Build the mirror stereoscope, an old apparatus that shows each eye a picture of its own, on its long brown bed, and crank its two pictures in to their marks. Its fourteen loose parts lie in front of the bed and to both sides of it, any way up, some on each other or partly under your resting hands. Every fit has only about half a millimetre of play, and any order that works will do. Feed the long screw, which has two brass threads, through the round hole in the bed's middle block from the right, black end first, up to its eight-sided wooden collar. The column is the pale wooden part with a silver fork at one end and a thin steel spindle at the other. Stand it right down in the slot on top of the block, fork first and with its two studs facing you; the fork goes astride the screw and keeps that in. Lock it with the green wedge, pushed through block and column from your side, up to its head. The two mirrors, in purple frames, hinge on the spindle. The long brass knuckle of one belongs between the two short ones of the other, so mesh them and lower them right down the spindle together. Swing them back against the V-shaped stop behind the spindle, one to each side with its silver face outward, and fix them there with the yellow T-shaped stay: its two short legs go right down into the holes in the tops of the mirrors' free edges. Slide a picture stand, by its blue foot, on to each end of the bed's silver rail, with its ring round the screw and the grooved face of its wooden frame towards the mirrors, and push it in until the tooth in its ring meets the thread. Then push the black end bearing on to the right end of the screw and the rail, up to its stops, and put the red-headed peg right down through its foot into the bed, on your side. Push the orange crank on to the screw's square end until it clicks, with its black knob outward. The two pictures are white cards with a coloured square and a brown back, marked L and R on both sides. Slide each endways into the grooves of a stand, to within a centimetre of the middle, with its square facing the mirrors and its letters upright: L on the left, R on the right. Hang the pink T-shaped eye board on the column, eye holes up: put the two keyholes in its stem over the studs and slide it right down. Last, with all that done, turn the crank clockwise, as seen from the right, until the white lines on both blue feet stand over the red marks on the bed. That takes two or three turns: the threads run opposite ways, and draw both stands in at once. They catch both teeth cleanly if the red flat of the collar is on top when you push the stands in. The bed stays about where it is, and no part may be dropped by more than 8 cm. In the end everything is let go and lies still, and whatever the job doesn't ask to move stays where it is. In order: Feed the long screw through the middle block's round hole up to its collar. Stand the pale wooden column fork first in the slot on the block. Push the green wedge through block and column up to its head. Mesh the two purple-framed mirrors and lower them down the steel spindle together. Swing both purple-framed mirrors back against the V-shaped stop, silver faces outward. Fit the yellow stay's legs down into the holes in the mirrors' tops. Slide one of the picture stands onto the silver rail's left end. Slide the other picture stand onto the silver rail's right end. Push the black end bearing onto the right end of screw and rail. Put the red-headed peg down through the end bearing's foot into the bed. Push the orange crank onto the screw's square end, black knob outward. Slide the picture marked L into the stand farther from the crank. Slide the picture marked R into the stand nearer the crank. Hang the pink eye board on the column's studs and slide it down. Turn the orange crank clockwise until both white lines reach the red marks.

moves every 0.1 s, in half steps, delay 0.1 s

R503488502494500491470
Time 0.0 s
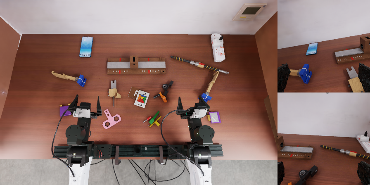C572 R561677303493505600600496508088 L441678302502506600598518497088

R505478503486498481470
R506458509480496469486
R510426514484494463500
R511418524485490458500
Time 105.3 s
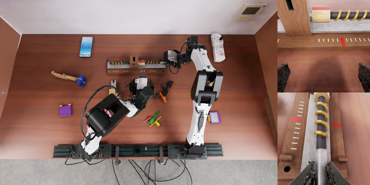C572 R538716369425564514497475597014 L506719341506543590600496495088

R494498494
R493498496
R493498496
R493498496
R493498496
R493498496
R495498497
R495498497
R495498497
R495498497
R496498495
R496498495
R498498496
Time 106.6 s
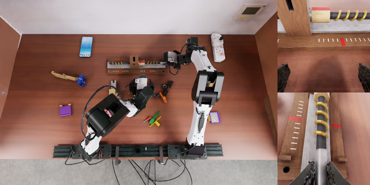C572 R538716369425564516498473596014 L506719341506543590600496495088

hold
hold
hold
R497498498
R492498497
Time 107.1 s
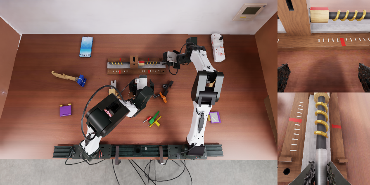C572 R538716368425564516498474596014 L506719341506543590600496495088

R492498497
R491498496
R491500496
R489498498
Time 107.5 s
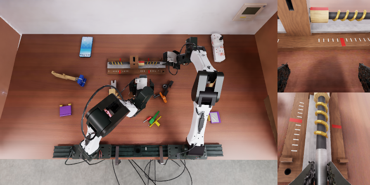C572 R538716368425564516498474596014 L506719341506543590600496495088

R489500498
R489500498
R489500498
R492500497
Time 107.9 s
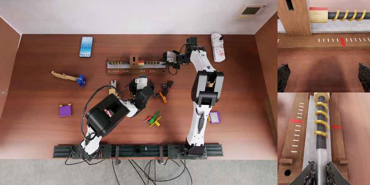C572 R537716368425564516498474596014 L506719341506543590600496495088

R492500497
R492500497
R492500497
R492500497
R492500497
R492500497
R494500498499498502525
R494500498499498502525
R496500499499498502518
R517506507
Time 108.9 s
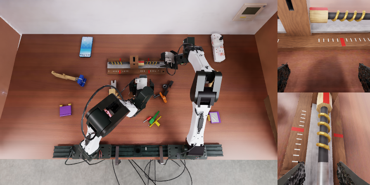C572 R532715367423562513495473596038 L506719341506543590600496495088

R531508511499508494500
R533508512500508493500
R554496517504510491500
R564484516507508490500
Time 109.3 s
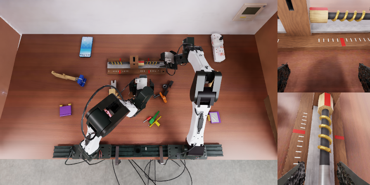C572 R534715367423562514496474596038 L506719341506543590600496495088

R564474519509508489500
R544470520513504492500
R535458512511500495500
R534444503510498499500
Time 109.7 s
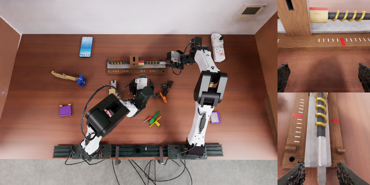C572 R543714367425564517500474597038 L506719341506543590600496495088

R531446504511498498500
R524456504510498499500
R513464502507496500500
R506470499506496499500
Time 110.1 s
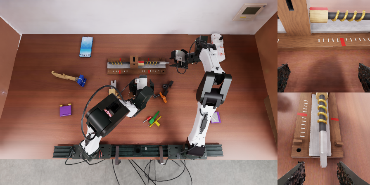C572 R548710366425565516500476597038 L506719341506543590600496495088

R505474503507498500500
R504478505507500500500
R503478507507500500500
R503478507507500500500
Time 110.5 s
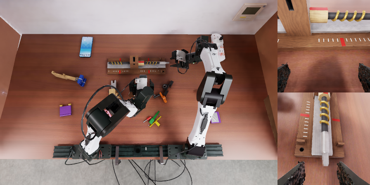C572 R548708365425565515499476597038 L506719341506543590600496495088

R501480506
R501482506
R502484504
R501488503
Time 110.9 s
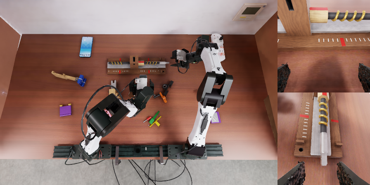C572 R548707365425565516499474597038 L506719341506543590600496495088

R501494503
hold
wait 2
R511490488492510497500 L487490516491502503488
R522480471483522496500 L477482530484506506488
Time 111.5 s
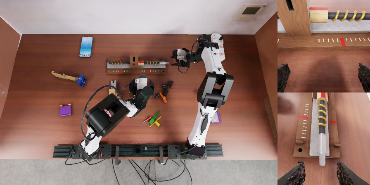C572 R548706366425564517499473596038 L506720341506545589600497495085

R527460456481532497500 L475470541480508501494
R531448451478538497500 L481450550480510494500
R526460455478536497500 L491454539483512493500
R522464457478534500500 L492460530482512491500
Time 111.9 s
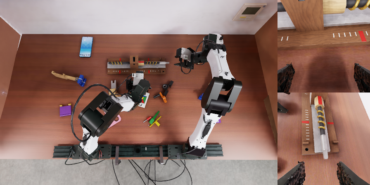C572 R552695360428565525511476596038 L499722344503559581600502495076

R519468453479534503500 L486464522478512493500
R518472452481532504500 L484462521479510491500
R519468446479536506500 L482458519479508488500
R519470438479540506500 L479458513475508488500
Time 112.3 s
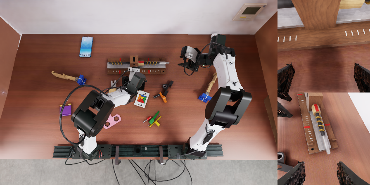C572 R555684354431565533526479594038 L493722345504572569600501492076

R516488448478534504500 L486460510482508488500
R517494442477538506500 L486456507481506485500
R517502435474542509500 L481456497474506485500
R515512445476536508500 L484456502481504485500
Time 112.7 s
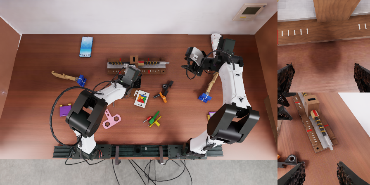C572 R557676345436564542542483589038 L488721343506584554600498492076

R515508442477538509500 L481440499483502479500
R514514432476542511500 L473432487477502477500
R515522416474548514500 L459424482472500477500
R517518417476552515500 L453420491473500475500
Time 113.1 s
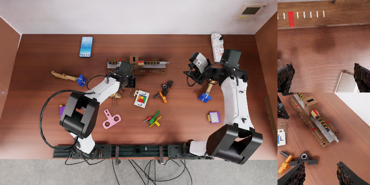C572 R559672334441563550557490581038 L480718338509593536600492496076

R513528422476552518500 L448428494473500475500
R513538430475550519500 L447440500474502478500
R510544449474540517500 L464452507483504482500
R512546465478532514500 L470462509488506482500
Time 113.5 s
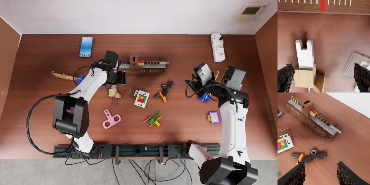C572 R560670322449561560574497567038 L469709335515597518599485504076

R511546476481526511500 L473478501486506486500
R510546478482522509500 L468486501484504487500
R509542482484518506500 L473490504488504489500
R508540484484516506500 L479490503491504489500
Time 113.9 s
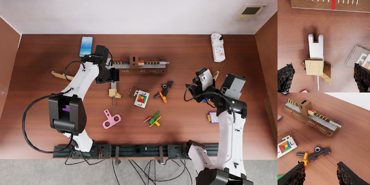C572 R560671317452560563581503559038 L463705334519598509598480506076

R509540489485514504500 L488492507494504491500
R509538494486512503500 L496502507496502492500
R509538497487508501500 L498510506496502492500
R508538498487508501500 L498516503496502492500
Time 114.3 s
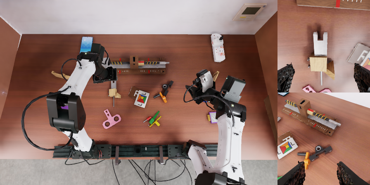C572 R560671316453560564583505556038 L461704333522597506597478506076

R507538497487506501500 L495518504494502491500
R507538497487506501500 L493520503494500491500
R506532499490504501500 L496516502496500492500
R504522501493504500500 L499510502497502493500
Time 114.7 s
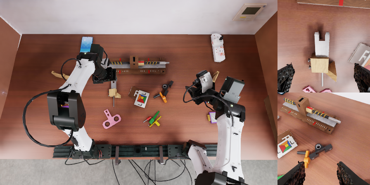C572 R561674315454562564584506554038 L460706333523597503597477507076

R502514501 L501508503
R502506501 L501508503
L499508502
L499508502
